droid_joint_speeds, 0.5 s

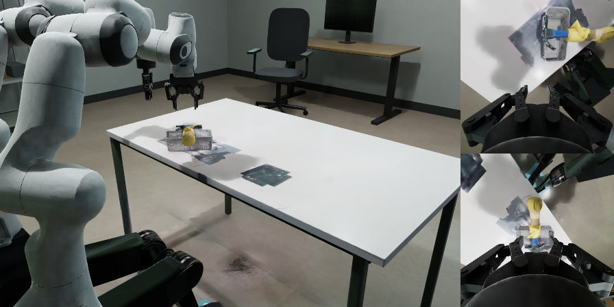R joints 28 25 -1 -88 9 127 108, 648 113 204, 17 21 -96, -77 63 1, 60. L joints 18 26 -8 -82 -1 102 5, 657 358 197, -8 -10 -99, -64 -76 13, 44. Camera -228 -992 608, 65 65 -39, 71 -71 -1

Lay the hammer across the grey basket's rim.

[0.00, 0.00, -0.01, 0.00, 0.00, 0.00, 0.00, 0.29, 0.00, 0.00, 0.00, 0.00, 0.00, 0.00, 0.00, 0.47]
